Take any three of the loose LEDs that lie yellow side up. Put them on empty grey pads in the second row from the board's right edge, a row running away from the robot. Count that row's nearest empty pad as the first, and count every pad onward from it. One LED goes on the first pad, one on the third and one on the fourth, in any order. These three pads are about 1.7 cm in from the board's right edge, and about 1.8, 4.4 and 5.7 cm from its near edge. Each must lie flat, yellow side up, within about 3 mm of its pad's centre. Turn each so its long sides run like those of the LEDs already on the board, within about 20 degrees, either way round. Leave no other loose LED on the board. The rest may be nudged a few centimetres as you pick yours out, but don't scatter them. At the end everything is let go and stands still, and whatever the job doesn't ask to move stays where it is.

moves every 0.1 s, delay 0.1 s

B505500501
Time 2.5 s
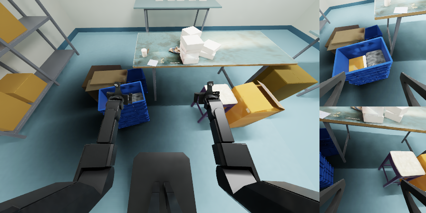C560 R574629353510553584599487497099e578606236 L437630352489554583599514504099e433606235

R499499502 L502499501 B510499498
R499499502 L502499501 B515498497
R499499501 B519498496
R499499501 B521497496
R499498501 B521497496
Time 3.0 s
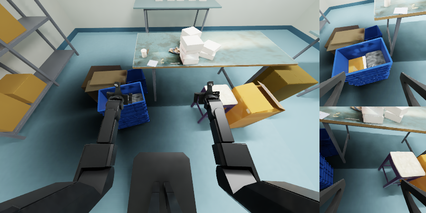C560 R569632350510553584599487496099e573609232 L432634349489554583599514504099e428610232

B521497496
B521497496
B521497496
B521497495
B521497495
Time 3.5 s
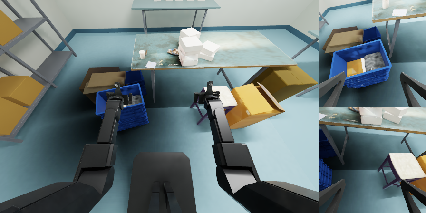C561 R575630350511553584599487495099e578607232 L438631350490554583599514503099e433607233

B521497495
B521497495
B521497496
B521497496
B521497496
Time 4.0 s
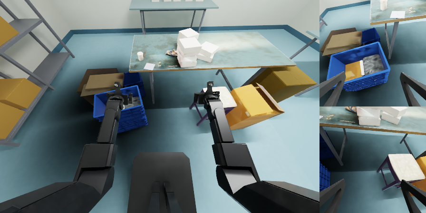C560 R570632349509553585599487498099e575609231 L432633346488554583599514505099e430609229

B521497496
B521497496
B521497495
B521497495
B521497495
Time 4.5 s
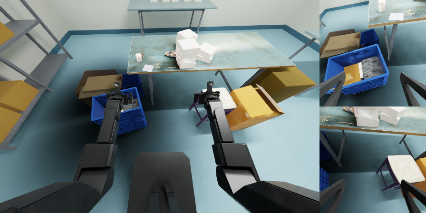C560 R581629354510553585599487497099e585606236 L443631353489554583599514504099e440607235

B521497495
B521497496
B521497496
B521497496
B521497496
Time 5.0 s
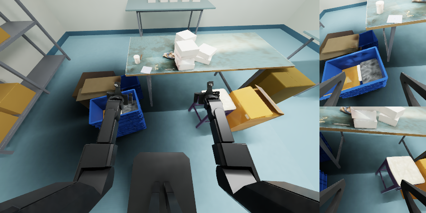C560 R573632352509553585599487498099e578609234 L435633350488554583599514505099e433609232

B521497495
B522497495
B522497496
B522497496
B521497496
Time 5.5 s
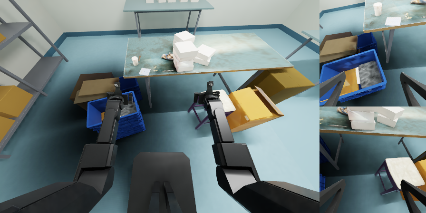C559 R576631354511553584599487496099e579608236 L439632355490554583599514503099e434608238

B521497495
B521497495
B521497495
B521497496
B521497496
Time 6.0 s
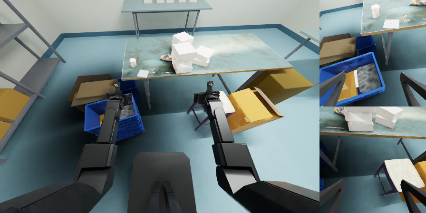C560 R575632353510553584599487496099e579609235 L438633353489554583599514503099e434609236

B521497496
B521497496
B521497495
B521497495
B521497496
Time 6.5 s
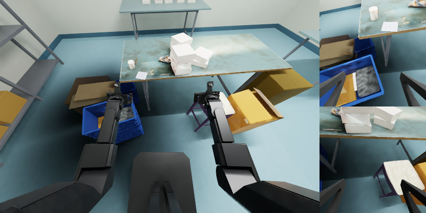C560 R576630354510553585599487497099e581607236 L439632353489554583599514504099e436608235

B521497496
B521497496
B521497495
B521497495
B521497495
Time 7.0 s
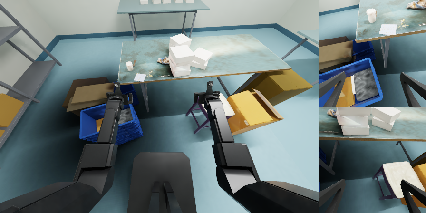C560 R575629351510553584599487496099e579606233 L438630351489554583599514504099e434606233

B521497496
B521497496
B522498496
B522498495
B522498495
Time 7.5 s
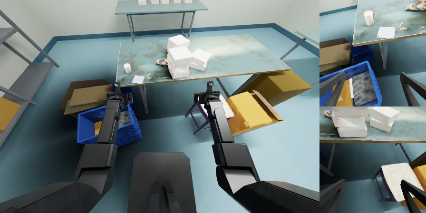C560 R574629353510552585599487497099e579606235 L437631351488554583599514504099e434607234

B521497496
B521497496
B521497496
B521497496
B521497495
